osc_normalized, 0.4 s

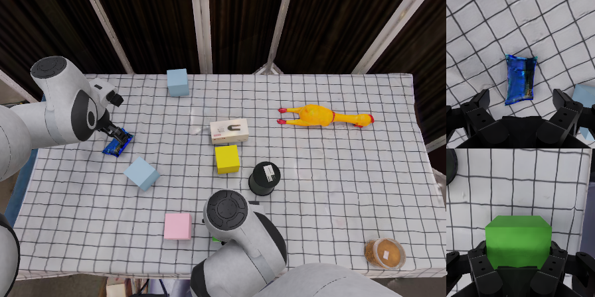R 288 -38 75, 0 -2 -100, -100 -1 0, 66. L 571 324 85, 0 0 -100, -50 -87 0, 85. Camera 223 -22 838, 37 -1 -93, 0 -100 1

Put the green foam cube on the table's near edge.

[-0.002, 0.001, -0.069, 0.000, 0.000, 0.000, 0.39, 0.000, 0.001, -0.002, 0.000, 0.000, 0.000, -0.99]
